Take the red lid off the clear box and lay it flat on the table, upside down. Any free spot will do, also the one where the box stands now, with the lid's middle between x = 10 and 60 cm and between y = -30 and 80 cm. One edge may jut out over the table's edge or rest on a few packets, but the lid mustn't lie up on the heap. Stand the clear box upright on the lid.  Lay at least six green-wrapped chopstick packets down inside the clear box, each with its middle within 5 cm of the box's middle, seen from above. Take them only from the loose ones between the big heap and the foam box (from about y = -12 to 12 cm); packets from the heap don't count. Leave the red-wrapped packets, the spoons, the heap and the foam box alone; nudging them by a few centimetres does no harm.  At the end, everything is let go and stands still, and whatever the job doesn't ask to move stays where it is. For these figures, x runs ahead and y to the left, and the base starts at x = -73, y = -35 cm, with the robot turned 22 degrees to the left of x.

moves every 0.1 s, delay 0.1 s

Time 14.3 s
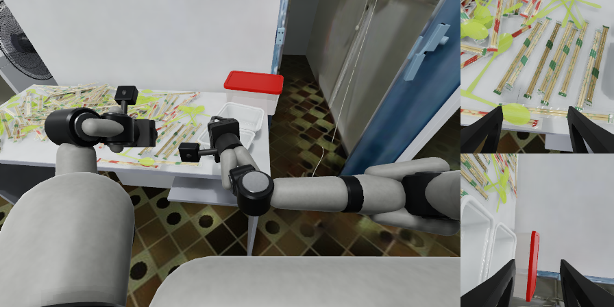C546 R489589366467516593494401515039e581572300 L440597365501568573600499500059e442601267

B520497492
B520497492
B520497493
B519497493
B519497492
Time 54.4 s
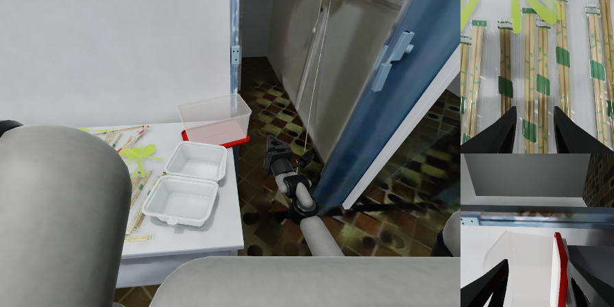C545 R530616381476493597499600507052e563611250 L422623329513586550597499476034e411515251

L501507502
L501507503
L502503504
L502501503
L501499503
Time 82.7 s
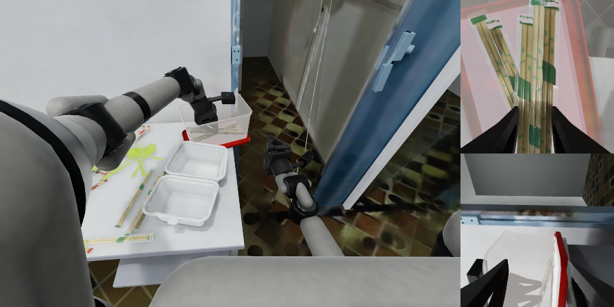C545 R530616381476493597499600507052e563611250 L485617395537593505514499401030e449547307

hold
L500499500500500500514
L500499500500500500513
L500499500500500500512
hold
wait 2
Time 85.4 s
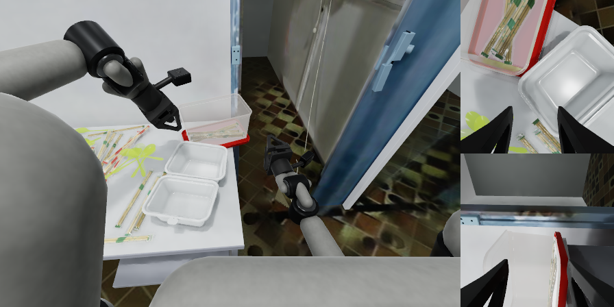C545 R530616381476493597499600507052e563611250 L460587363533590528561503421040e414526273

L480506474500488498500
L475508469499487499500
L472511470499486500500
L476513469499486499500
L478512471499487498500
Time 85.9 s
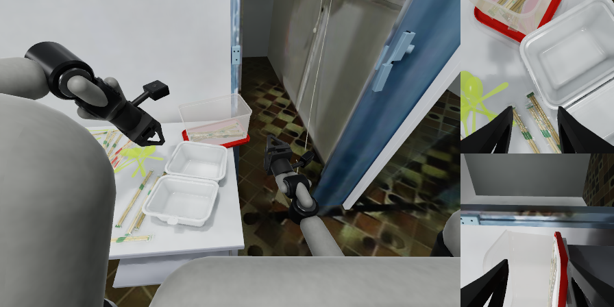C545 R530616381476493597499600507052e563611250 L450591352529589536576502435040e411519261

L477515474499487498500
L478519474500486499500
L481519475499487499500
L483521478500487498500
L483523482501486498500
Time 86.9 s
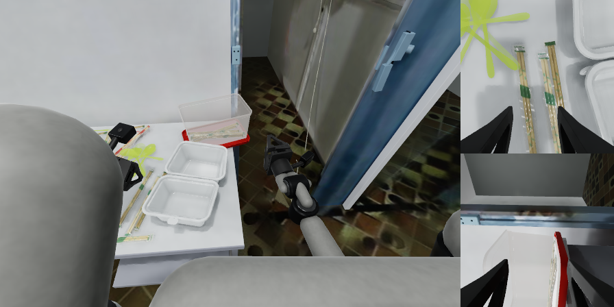C545 R530616381476493597499600507052e563611250 L435609335516586549595501467040e412512250

L492511490499494499500
L494507493499495499500
L495507493499496499500
L495507492499496499500
L495506492499496500500
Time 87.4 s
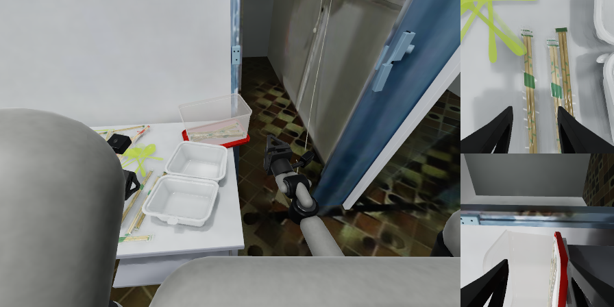C545 R530616381476493597499600507052e563611250 L432613333513585551597500474040e412513250

L494506493499496500500
L495505494500496499500
L497503495499497499500
L498501495
L498500496
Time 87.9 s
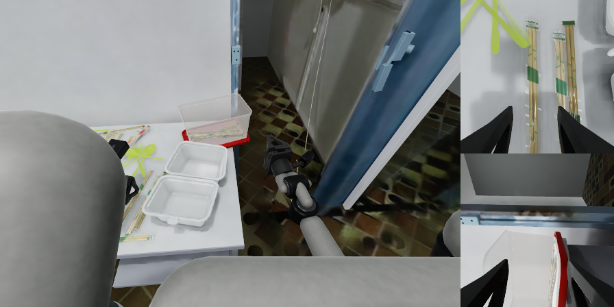C545 R530616381476493597499600507052e563611250 L431616331512585552598500478040e412514250

L498500497
L498500497
L498500497
L499500497
L499500497
L499499497
L499499497
L499499498
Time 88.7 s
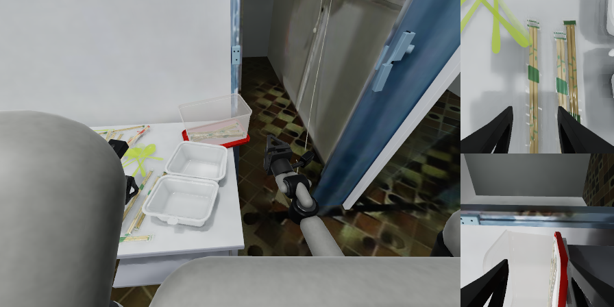C545 R530616381476493597499600507052e563611250 L431616331511585552598500479040e412514250

hold
hold
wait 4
L500507503499500500482
L501513507499499500482
L502515509499499500490
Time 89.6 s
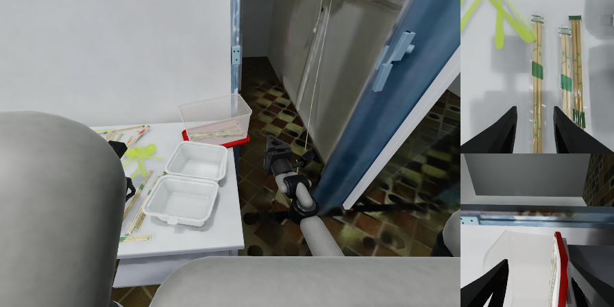C545 R530616381476493597499600507052e563611250 L429617331510586550598500480027e412514250

L506508506
L503506505
L501507504
L502508504
L502507504
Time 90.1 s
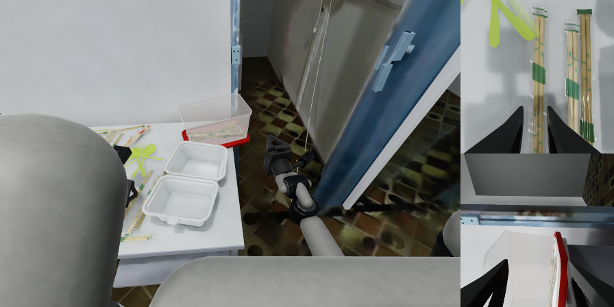C545 R530616381476493597499600507052e563611250 L430623332510587549598499481021e410519254

L502506505
L501505506
L502503507
L502501506
L502499506
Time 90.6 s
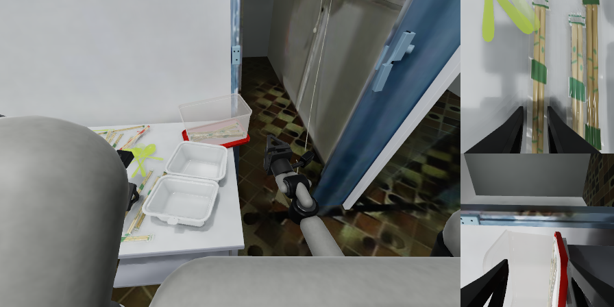C545 R530616381476493597499600507052e563611250 L430626332510587548598499482021e410522255

L502499505
L502499505
L501499505
L501499504
L501499505
L501499505
L501499504
L501499505
L501499504
L501499504
L501499505
L501499505501501500479
L501499504501501500479
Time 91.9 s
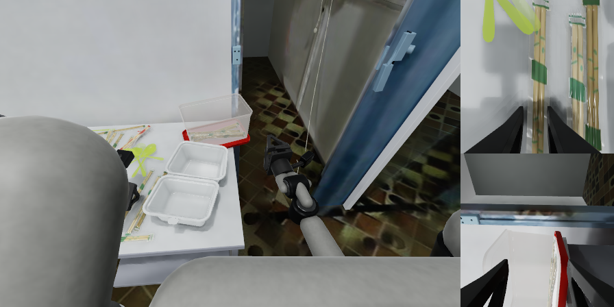C545 R530616381476493597499600507052e563611250 L430626332510587548598499481016e410522255

L502499504501501500491
L503499504501501500492
L503499504502501500492
L502499504
L501497493499501501492
L501494483497501501492
L500493477497501501492
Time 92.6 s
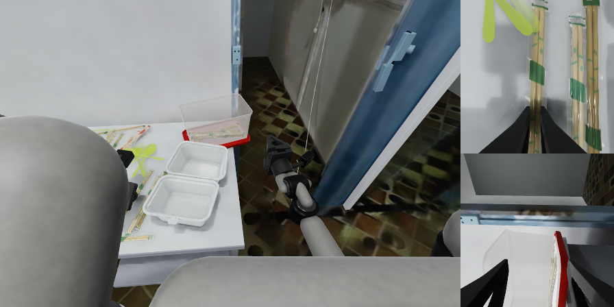C545 R530616381476493597499600507052e563611250 L431626331510587548598499481009e410521254

L496493478
L498482488
L500471498
L508463523505507498492
L514462539507513497492
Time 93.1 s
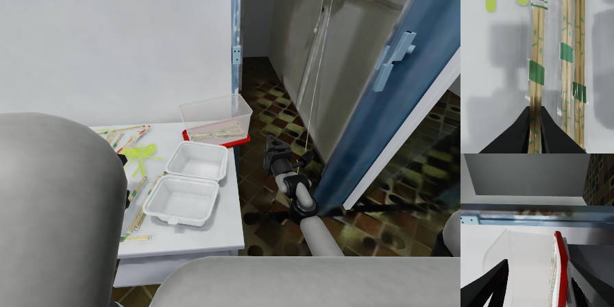C545 R530616381476493597499600507052e563611250 L430619324509589545598500480009e412513249

L518461545509516497492
L520463543509518496492
L521464542508518496492
L522464544508518498492
L525472538505516499492
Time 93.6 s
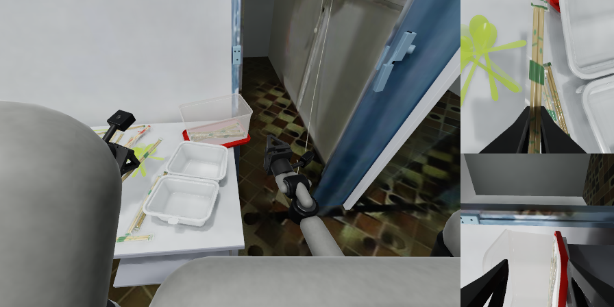C545 R530616381476493597499600507052e563611250 L437601344527581551589498455009e412512251

L524479532503514499492
L524483529503513499492
L515488519502508500492
L518490519501509501492
L521490524500511502492
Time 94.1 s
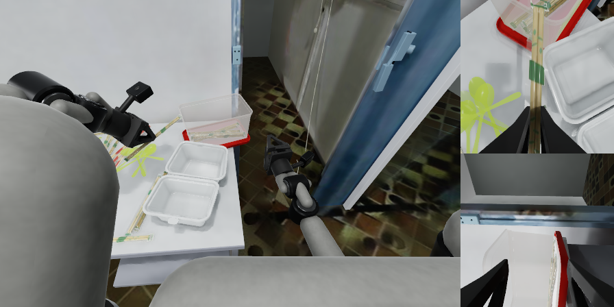C545 R530616381476493597499600507052e563611250 L446593358537579548579500438009e411518259

L528486531502513502492
L522490519501509500492
L522492518500509501492
L523493523499510504492
L531489530500512503492
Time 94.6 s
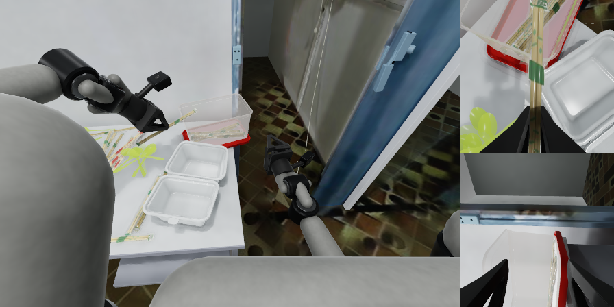C545 R530616381476493597499600507052e563611250 L453591366541582541569502428009e411525268

L525491519501509501492
L522493519500508502492
L523494522499510504492
L534492528499512504492
L528494516499509502492
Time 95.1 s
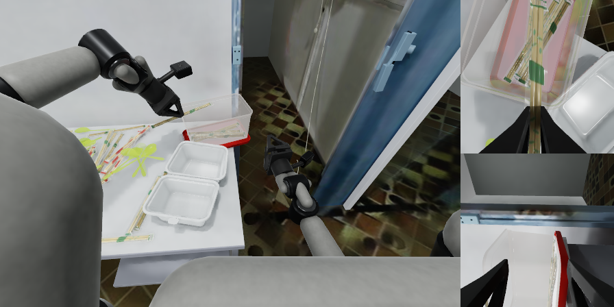C545 R530616381476493597499600507052e563611250 L464588379541585532556505417009e418532283

L525494517499508502492
L524496521498510505492
L530495524498511505492
L529492516500509502492
L523492514500508501492
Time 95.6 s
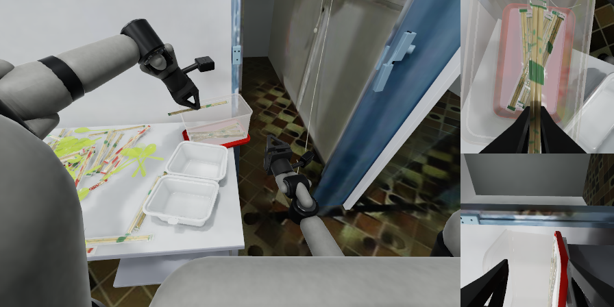C545 R530616381476493597499600507052e563611250 L475588389539589523543504410009e430533295

L517496513499507502492
L516497513499506503492
L519495509500507502492
L516495508500506501492
L511497506500504501492
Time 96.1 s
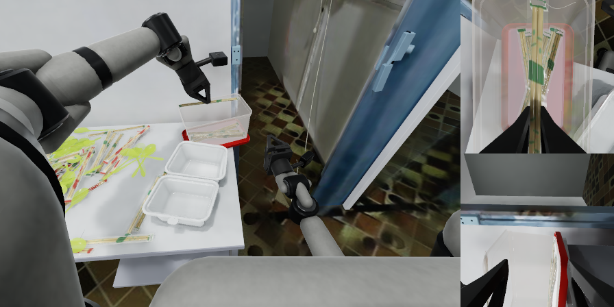C545 R530616381476493597499600507052e563611250 L481587394538591518535504407009e438533301

L510497506500504501492
L511496505500504501492
L510496506500504502492
L510496506500504502492
L509496503500504501492
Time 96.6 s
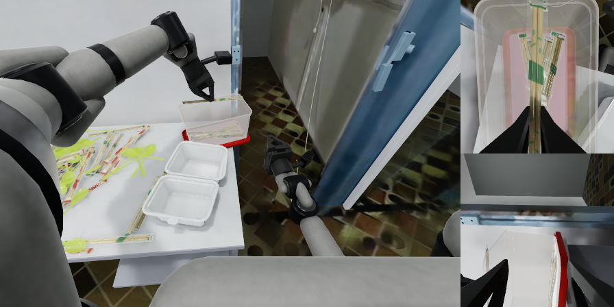C545 R530616381476493597499600507052e563611250 L484587397536592516532503405009e442532304

L507496501
L504497500
L503497500
L503497500
L503498500
L503497500
L503498500
L503498500
L503497500
L503498500
L503498500
L503497500
L501512500500500500492
L498527499
L498533498500500501492
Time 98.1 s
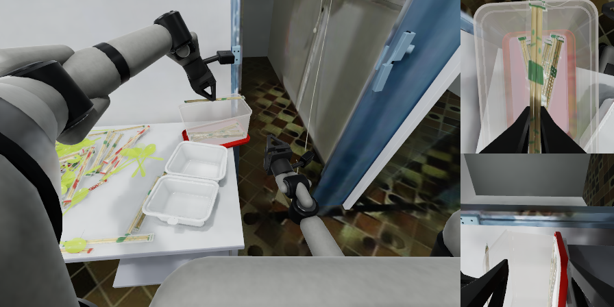C545 R530616381476493597499600507052e563611250 L485589398537592515531503405009e444533305

L500537498
L501533501
L504529501
L504519501
L504514502
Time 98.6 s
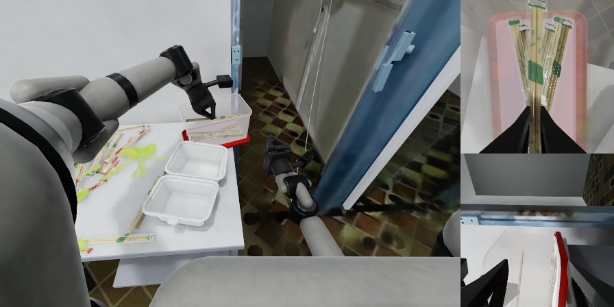C545 R530616381476493597499600507052e563611250 L483604397536592514532503405009e444541305

L504514502
L505513502
L504512501
L503509502
L503506503
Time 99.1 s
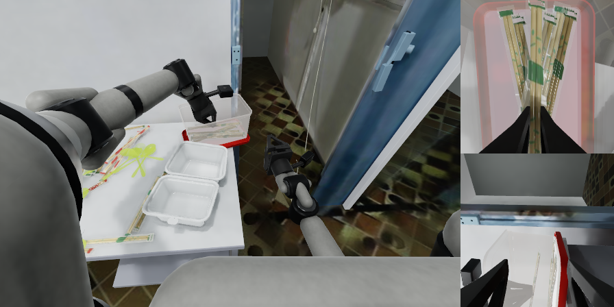C545 R530616381476493597499600507052e563611250 L483613396535593514531502405009e445545306

L503505503
L503505502
L504505502
L504504502
L504501503
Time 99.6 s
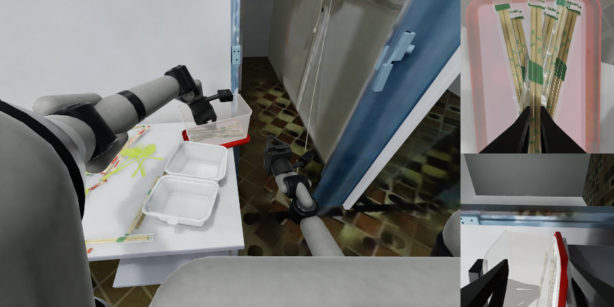C545 R530616381476493597499600507052e563611250 L483616396535593514531502405009e446546306

L503498503
L503497503
L503497503
L503497503
L503497503
L503497502
L504497502
L503498502
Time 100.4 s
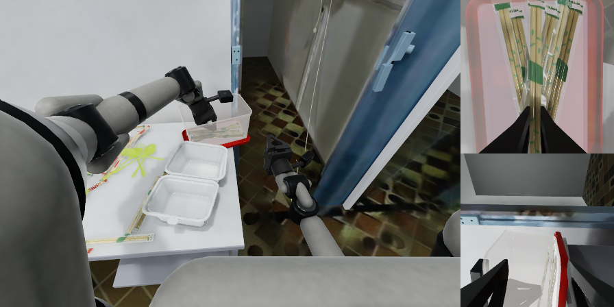C545 R530616381476493597499600507052e563611250 L483617396535593514531503405009e446547306

L503498502
L503498501
L502498501
L501498501
L501499501
L501499501
L501499501
L501498501
L501498501
L501499501
hold
L501498501
L501498501501500500528
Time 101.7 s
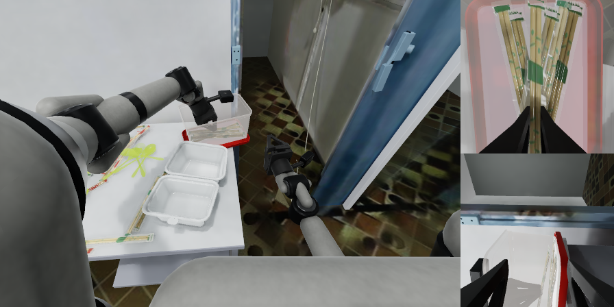C545 R530616381476493597499600507052e563611250 L484617397535592514531503405009e446547306

L501498501501500500528
L501499501500500500522
hold
hold
L502498500
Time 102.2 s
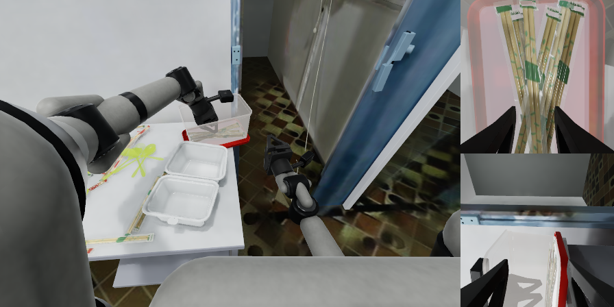C545 R530616381476493597499600507052e563611250 L484617397535592515531503405035e446547306

L502498500
L501478500502500500500
L501457500503500500500
L499444501504500500500
L494443503504500501500
L494448498503500500500
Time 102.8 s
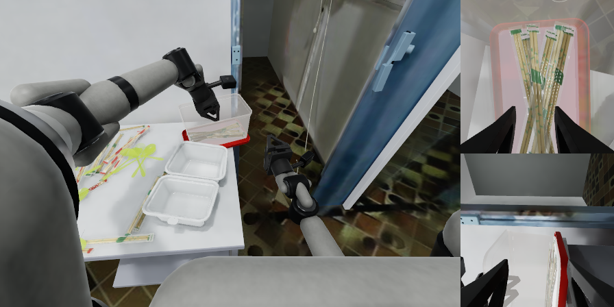C545 R530616381476493597499600507052e563611250 L485602398535591519530508405035e442541304

L495449495503499500500
L485457484503499501500
L477464474504500501500
L478483481
L485496494
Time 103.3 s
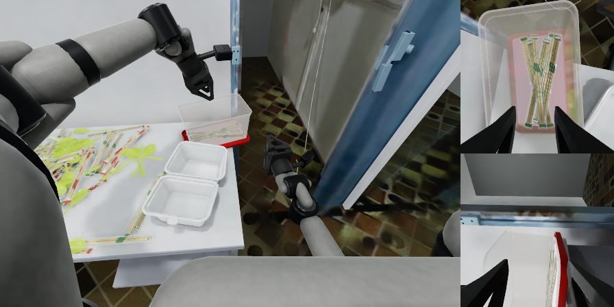C545 R530616381476493597499600507052e563611250 L481580391536590525529515405035e433530298

L496503498
L500502498
L500502498
L500501498
hold
hold
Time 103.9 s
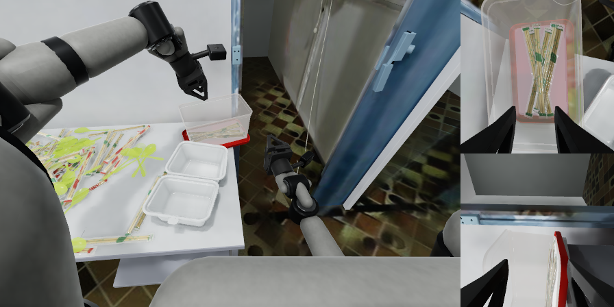C545 R530616381476493597499600507052e563611250 L479580391535590526530516406035e431529296

hold
hold
hold
hold
hold
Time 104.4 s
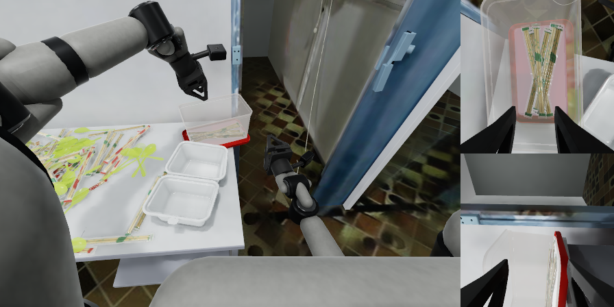C545 R530616381476493597499600507052e563611250 L479580391535590526530515406035e431529296

hold
hold
hold
hold
hold
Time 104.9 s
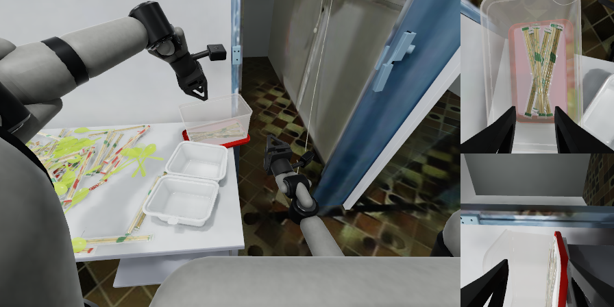C545 R530616381476493597499600507052e563611250 L479580390535590526530515406035e431529296

hold
hold
hold
hold
hold
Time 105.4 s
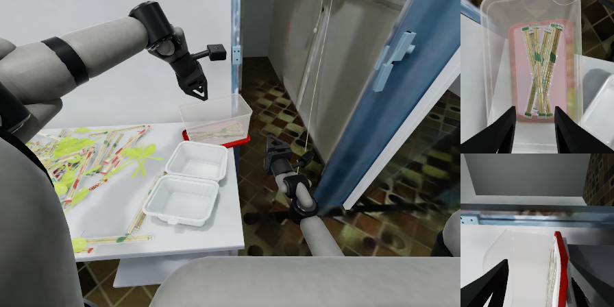C545 R530616381476493597499600507052e563611250 L479580390535590526530515406035e431529296

done
